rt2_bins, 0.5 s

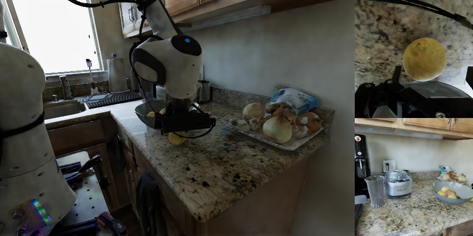R 412 19 55, 17 48 -86, -92 38 3, 88. Camera 105 -472 333, 51 78 -36, 82 -57 -5

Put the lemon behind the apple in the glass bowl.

0 130 135 116 129 128 127 1
